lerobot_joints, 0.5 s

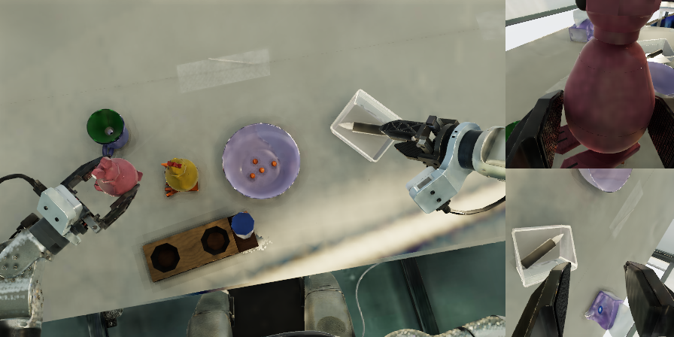R joints -48 -90 30 18 8 -57 53, 299 -214 176, 43 54 -73, 45 57 69, 40. L joints -10 76 -9 4 -67 -11 -49, 307 181 165, 60 -79 -15, -80 -59 -7, 54. Camera 146 16 822, 21 -3 -98, -16 -99 0
{"right_j1.pos": -48.1, "right_j2.pos": -90.0, "right_j3.pos": 30.5, "right_j4.pos": 17.8, "right_j5.pos": 8.0, "right_j6.pos": -57.1, "right_j7.pos": 53.3, "right_grip.pos": 49, "left_j1.pos": -9.6, "left_j2.pos": 76.0, "left_j3.pos": -9.4, "left_j4.pos": 4.2, "left_j5.pos": -67.2, "left_j6.pos": -10.5, "left_j7.pos": -48.5, "left_grip.pos": 66}

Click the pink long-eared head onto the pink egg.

{"right_j1.pos": -48.1, "right_j2.pos": -90.2, "right_j3.pos": 30.4, "right_j4.pos": 17.9, "right_j5.pos": 8.0, "right_j6.pos": -57.1, "right_j7.pos": 53.4, "right_grip.pos": 50, "left_j1.pos": -2.3, "left_j2.pos": 65.9, "left_j3.pos": -10.1, "left_j4.pos": 18.8, "left_j5.pos": -63.4, "left_j6.pos": -21.7, "left_j7.pos": -52.5, "left_grip.pos": 16}
